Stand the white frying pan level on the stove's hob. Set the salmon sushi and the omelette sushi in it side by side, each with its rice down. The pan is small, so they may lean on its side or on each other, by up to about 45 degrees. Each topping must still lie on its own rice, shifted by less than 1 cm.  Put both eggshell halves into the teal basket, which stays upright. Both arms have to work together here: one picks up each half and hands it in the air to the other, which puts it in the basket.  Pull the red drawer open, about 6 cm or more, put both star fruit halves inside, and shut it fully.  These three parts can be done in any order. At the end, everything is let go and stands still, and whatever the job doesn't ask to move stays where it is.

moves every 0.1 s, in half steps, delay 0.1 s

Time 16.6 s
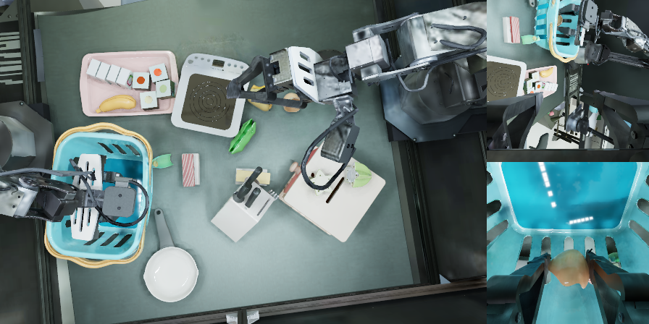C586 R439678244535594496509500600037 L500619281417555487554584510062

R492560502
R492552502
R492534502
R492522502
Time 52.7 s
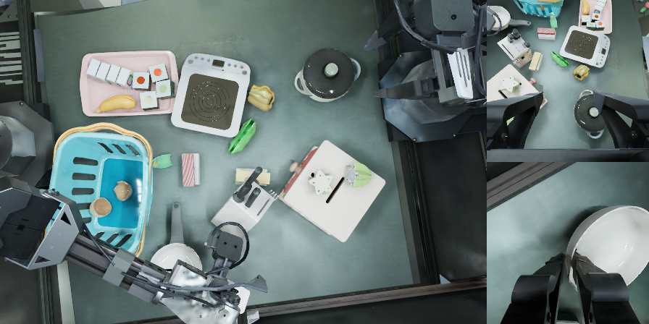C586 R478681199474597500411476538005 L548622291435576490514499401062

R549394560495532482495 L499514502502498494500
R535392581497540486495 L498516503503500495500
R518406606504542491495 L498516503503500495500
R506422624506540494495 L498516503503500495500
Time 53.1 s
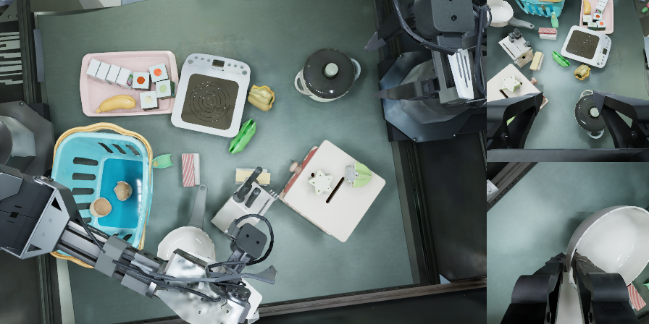C586 R484665209482598502421484559005 L548622290435576490514499401062

R492446637510538499495 L499516502502498494500
R484464641512536503495 L498516499502498494500
R484480646512536503495 L500516500502498494500
R487488645511534505495 L499516502503498495500
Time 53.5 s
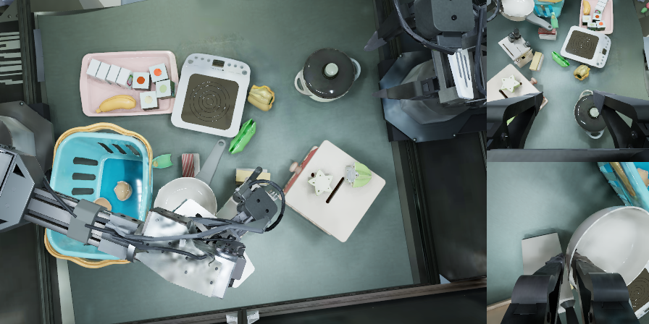C586 R482655231483598511440481578005 L548622290435576490514499401062

R492500649511534505495 L499518502502500494500
R494506648509534504495 L499516502502500494500
R500518647509534504495 L499516502502500494500
R504528648509534504495 L499516502502498494500
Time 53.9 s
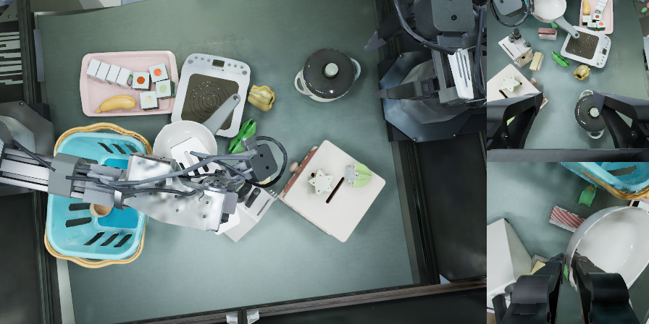C586 R479654256483597519462476589005 L548622290435576490514499401062

R514544637508534503495 L499516502502498494500
R521556627506534502495 L499516502503500495500
R524570593504528501495 L499516502503500495500
R525582563503522502495 L499516502503498495500
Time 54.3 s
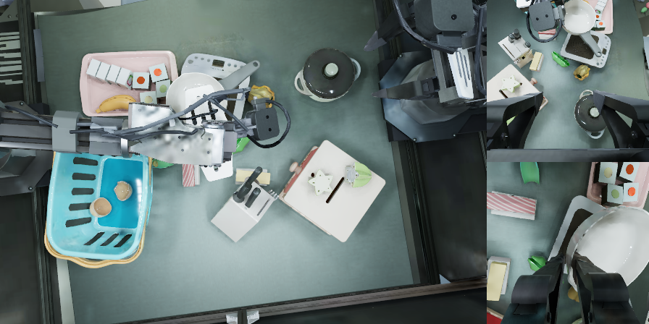C586 R481660278487596525483473595005 L548622291435576490514499401062

R518580531502512504495 L499516502502498494500
R509570516502506504495 L499516502502500494500
R503548509 L498518503503500492500
R502532508 L498516503503500495500
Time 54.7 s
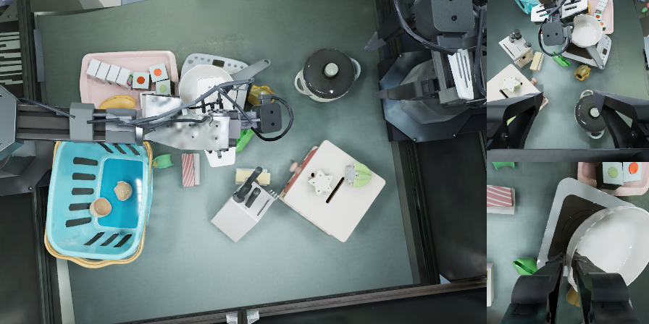C586 R484669283490596527491472596005 L548622290435576490514499401062

R500524507 L499514502503498495500
R500522507 L499514502502498494500
R498522506 L499514502502498494500
R498522506 L499516502503498495500
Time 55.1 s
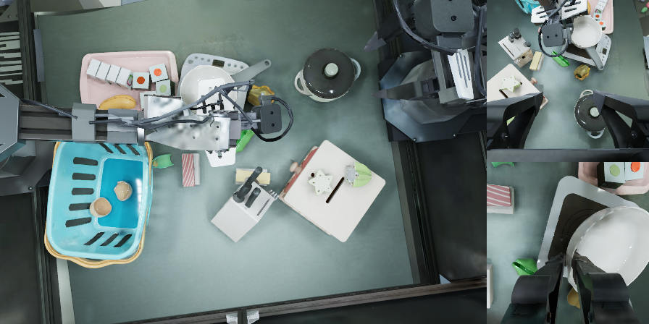C586 R484670283490596527491472596005 L549622290436576490514499401062

R498522506 L498514503
R500522507 L498514503
R500522507 L498514503
R500520507 L498514503
R500520507 L498514503
R500520507 L498516503503500495500
R500516507 L498514503
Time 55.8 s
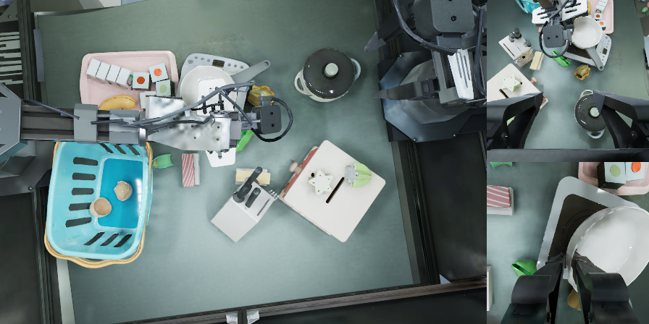C586 R484671283489596527491472596005 L549622290435576490515499401062

R501512506 L499516502503500495500
R499514504 L499516502502500494500
R498514506 L498514499502498494500
R498514506 L499516502502498494500
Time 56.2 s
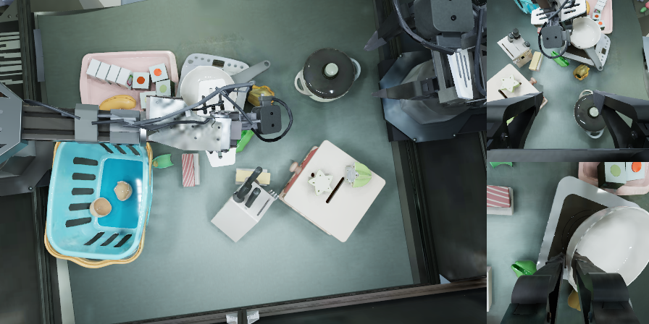C586 R484671283489596527491472596005 L548622291435576490514499401062

R498514506 L497516501502498494500
R501512506 L498514503
R501510506 L498516503503500495500
R501504506 L498516503503500495500
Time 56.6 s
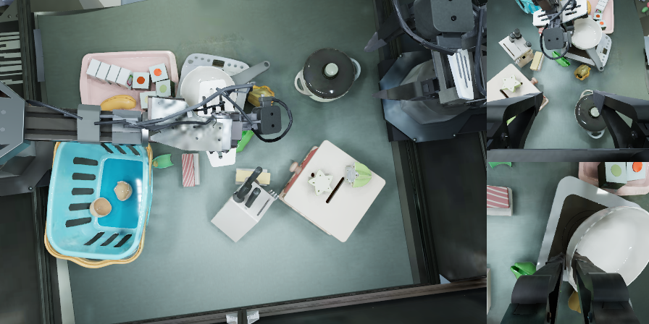C586 R483672283489596527492472596005 L549622290435576489514498401062

R501502503 L499516502503498495500
R501502503 L499514502502498494500
L497514501502498494500
L499516502502498494500
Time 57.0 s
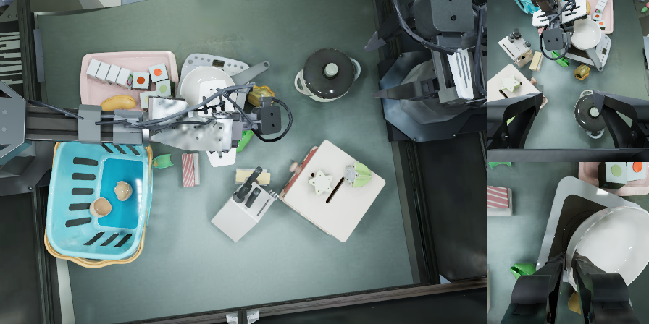C586 R483673283488596527492472596005 L549622290435576490514499401062

R502502504 L499516502503500495500
L498514503503500495500
L498516503503500495500
L497514501
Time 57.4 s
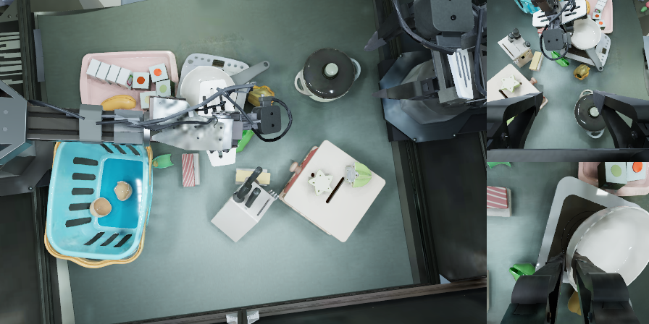C586 R483673284488595527492472596005 L549622291435576490514499401062

L499514502502498494500
L497516501502498494500
L499516502502498494500
L498514503503500495500
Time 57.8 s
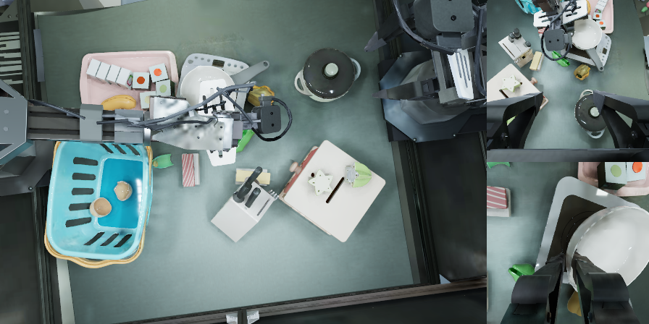C586 R483673284488595527491472595005 L549622290436576490514498401062

L498514503503500495500
L498516503503498495500
L497514501503498495500
L499516502503498495500
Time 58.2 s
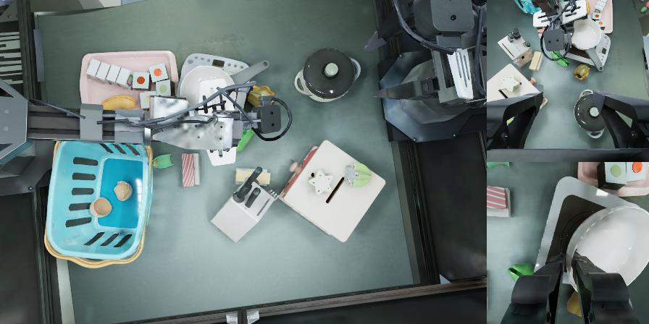C586 R483673284488595527491472595005 L548622291435576490514499401062

L499514502
L497514501
L499514502502500494500
R501512496503500495495 L497514501502498494500
R502528497506500492495 L499514502502498494500
R499538494507502490495 L499516502
R494540491506502492495 L498516503503500495500
R493532488503502495495 L498516503503500495500
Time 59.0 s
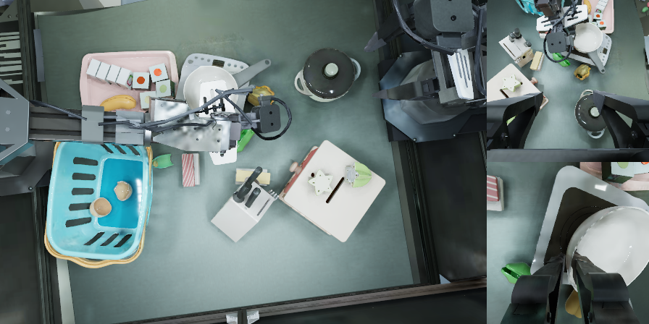C586 R485678285493595530489469595005 L549622290436576489514498401062

R493524488 L498514503503500495500
R493516493 L498514499502498494500
R494508491 L498516499502498494500
R491506489501502503522 L498514499
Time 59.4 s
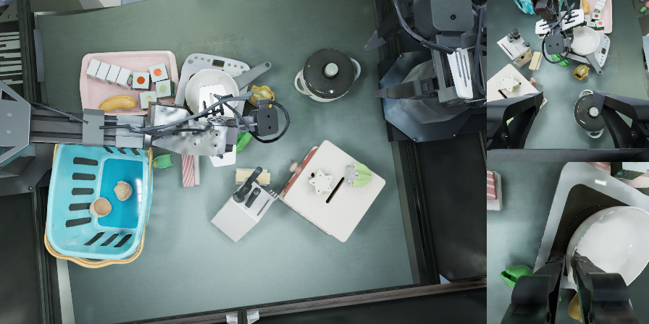C586 R485681285496595531489469594005 L548622291435576490514499401062

R489506488501502503522 L498514499503498495500
R488506489501502503516 L497514501
R491506489 L498514499502498494500
R491504489 L500516500502498494500
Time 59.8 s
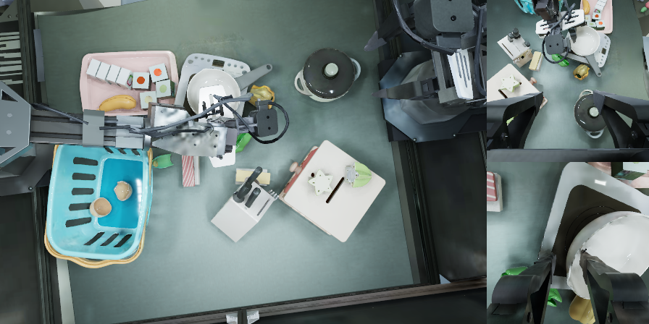C586 R485681284495595531489469594025 L549622291435576490514499401062

R491502489 L499514502
R491504489 L499516502502498494500
R491504492 L499514502
R491504489 L498514503
R493500493 L498514503503500495500
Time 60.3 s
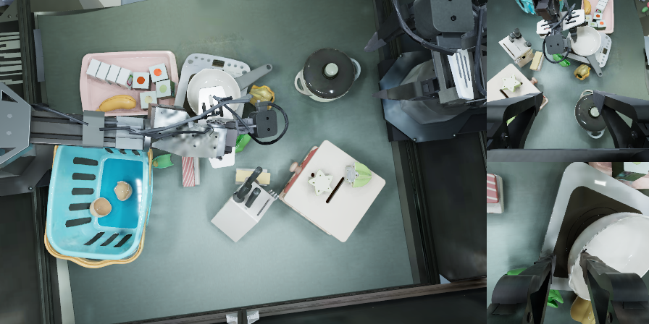C586 R484682284495595531489469594025 L549622290436576489514498401062

R493502496 L498516503503500495500
R496500495 L498516503503500495500
R496498495 L499516502502498494500
R493500496 L497516501502498494500
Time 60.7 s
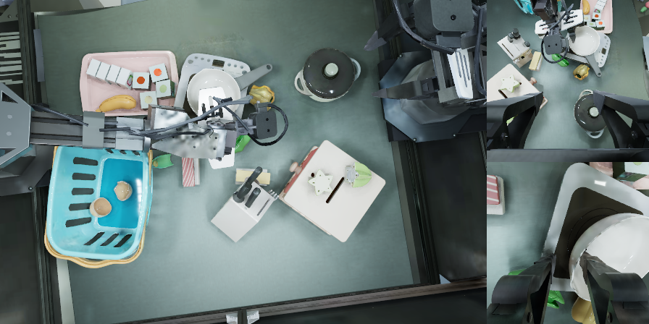C586 R484682284495595531490469594025 L548622291435576490514499401062

R493500496 L499516502503498495500
R493500496 L498516503503500495500
R496500495 L499516502503500495500
R496500495 L499514502502500494500
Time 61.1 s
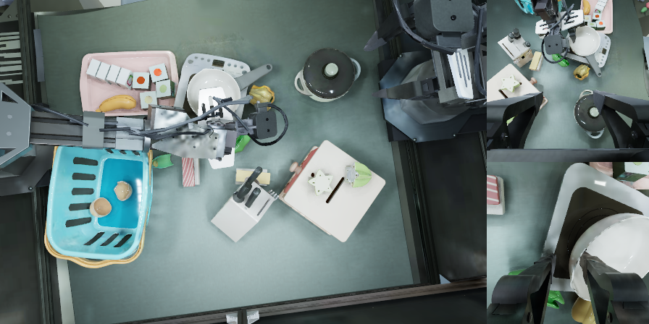C586 R484682284495595531490469594025 L548622291435576490514499401062

R496500495 L498516499502498494500
R495500497 L498514499502498494500
R498500496 L499514502503498495500
R498498496 L499514502
R498498496 L499516502502498494500
R498498496 L499514502502498494500
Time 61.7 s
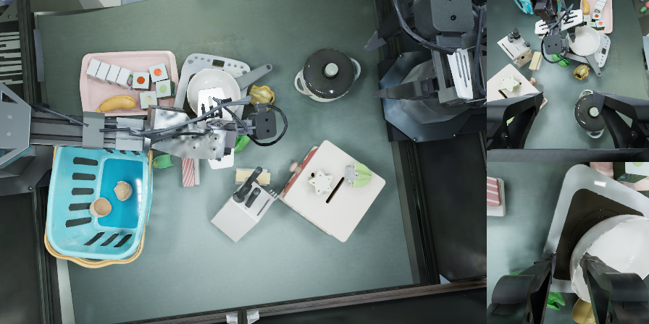C586 R484682284495595531490469594025 L548622291435576490514499401062

R498498496 L499514502502498494500
L498514503503500495500
R499498497 L499514502
R498498496 L499514502
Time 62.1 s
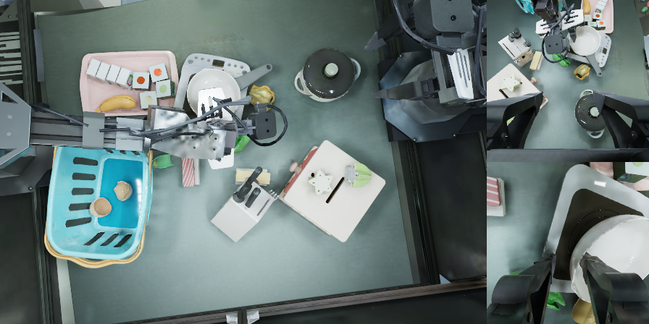C586 R484682284495595531490469594025 L549623291436576490514499401062

R498498496 L497516501502498494500
L497516501502498494500
L497514501
L498514503
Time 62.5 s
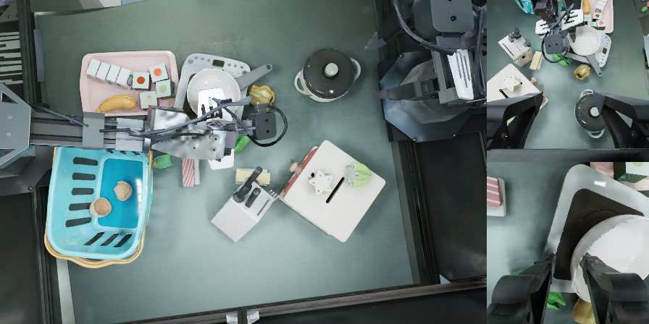C586 R484682283495595531490469594025 L549623290436576490514498401062

L498516503503498495500
R497482493500490500531 L498514503
R497466486500480500531 L498514503
R501452481499452497518 L498514503
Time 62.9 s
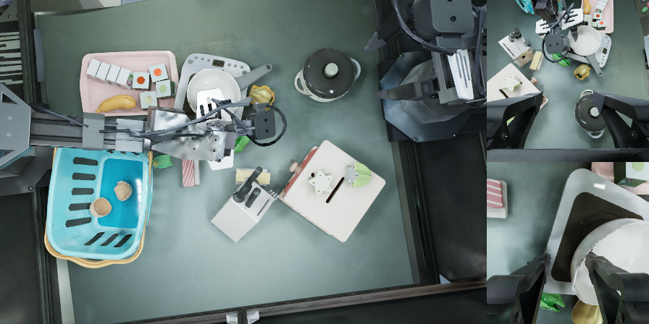C586 R483681283492595531487468594045 L549623290436576490514499401062

R502450475501430496500 L498514503
R498460474499418497500 L498514503
R495474472497416501500 L498516503
R494484469496414499500 L498514503
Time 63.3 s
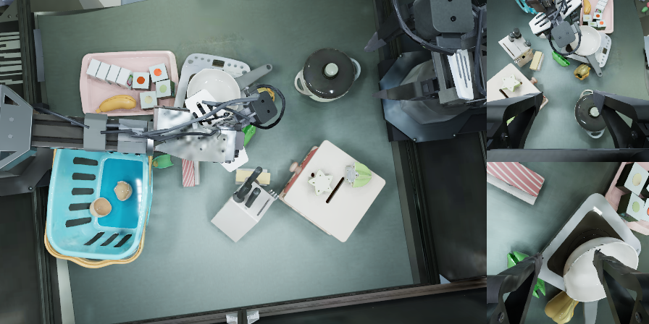C586 R482673278482595527447468578055 L549623290436576490514499401062

R493488471497414501500 L498514503
R493494471497414501500 L498514503
R492498473497414501500 L498516503
R491500467496414499500 L498514503
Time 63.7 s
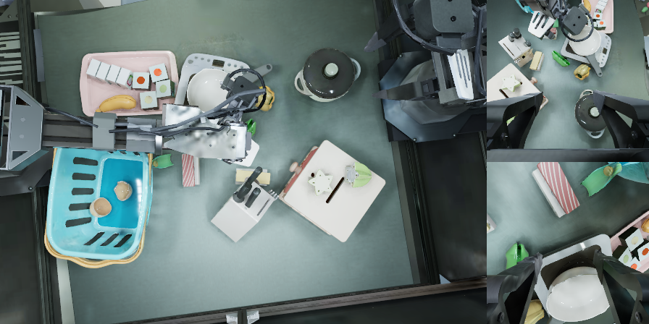C586 R481671271472595514414469539055 L549623290436576490514499401062

R490502462496414499500 L498514503
R485506451494446501500 L498514503
R476506443496478502500 L498514503
R475524452 L498514503
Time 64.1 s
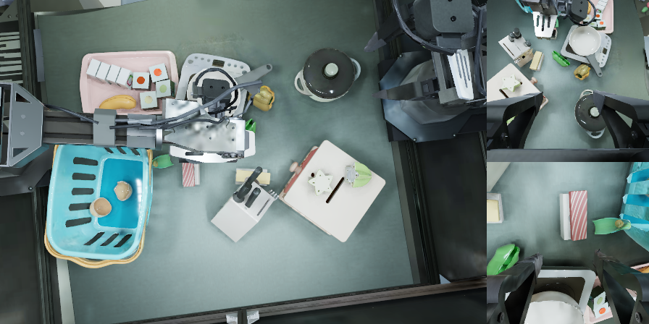C586 R479672264469595501405469499055 L549623290436576490514499401062

R474546461 L498514503
R478550483 L498514503
R483542496 L498516503503500495500
R490522501 L498514503
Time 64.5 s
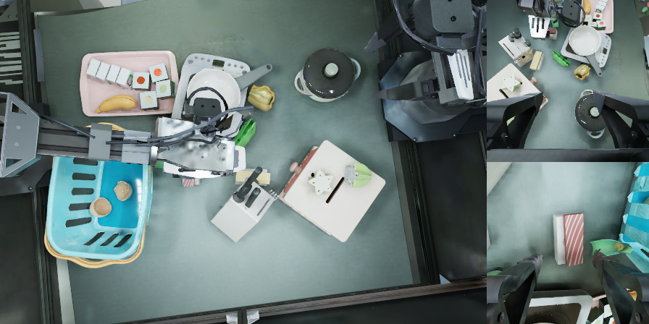C586 R475680258469595500405469499055 L549623290436576490514499401062

R496506499 L499514502
L499514502
L498514499502498494500
L498516499
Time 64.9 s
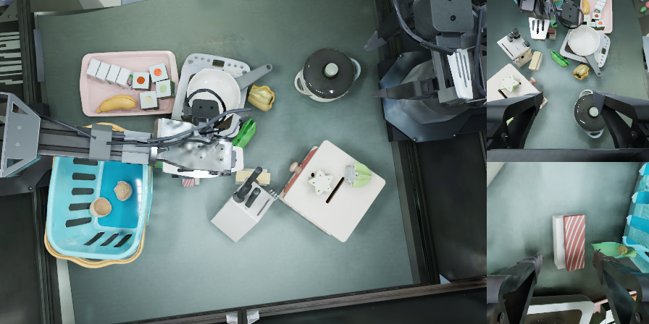C586 R474682258469595500405469498055 L549623291436576490514499401062

L499516502
L497514501
L499516502
L499516502
L499516502
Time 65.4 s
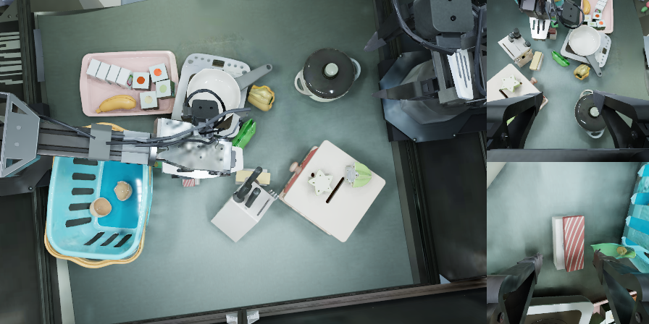C586 R474682258469595500405469498055 L549623290436576490514499401062

L498514503
L498514503
L499516502
L498516503503500495500
L498514503
L498516503
L499514502
L499516502502498494500
L499516502502498494500
L499514502502498494500
L499514502
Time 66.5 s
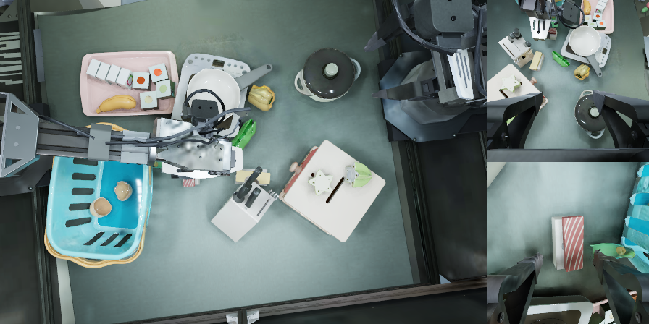C586 R474682258469595500405469498055 L548622290436576489514499401062

L499514502
L498514503503500495500
L498514503503500495500
L498514503
L499516502
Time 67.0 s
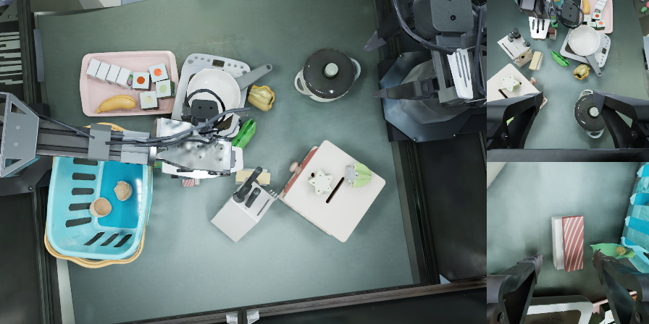C586 R474682258469595500405469498055 L549623291436576490514499401062

L497514501
R494516501 L500514500
R490530501 L498514499
R487540498 L497514501
R486542500 L497514501
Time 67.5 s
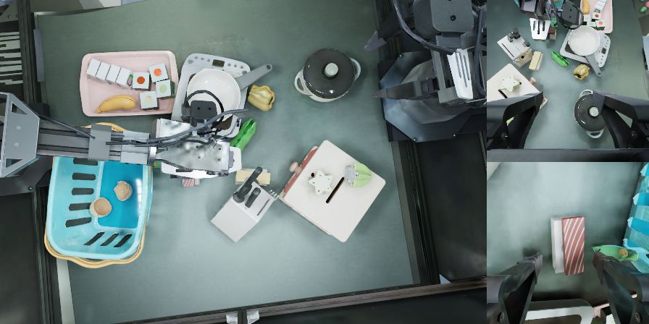C586 R473684258469595500405469498055 L549623291436576490514499401062

R487540498 L498516499502498494500
R486538500 L497514501
R488530499 L497514501
R491520499 L499516502
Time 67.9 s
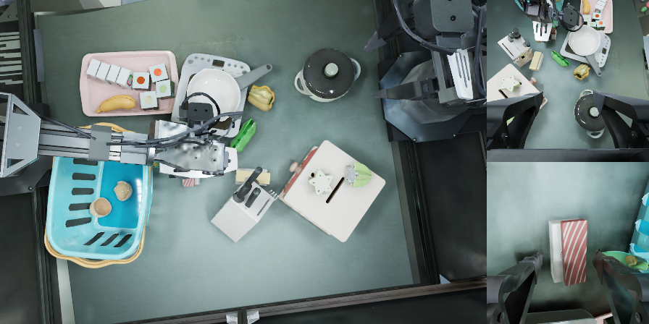C586 R472689258470596500404470498055 L549623290436576490514499401062

R494516498 L499514502
R496512499 L499514502
R495512497 L499514502
R496512499 L498514503
R496512499 L499514502
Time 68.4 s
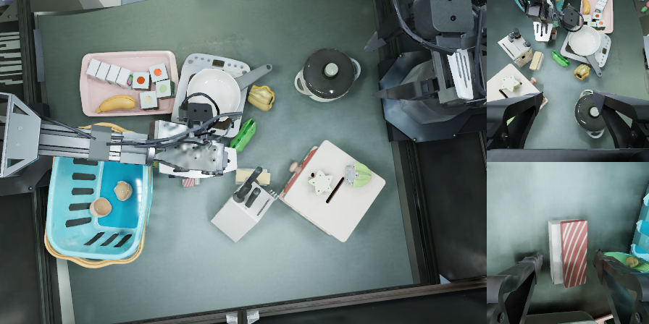C586 R472689258471596500404471498055 L549623290436576490514499401062

R495514497 L499514502
R497512498 L499514502
R495512497 L499514502
R497512498 L499514502
R497512498 L499514502
R494512498 L499510502
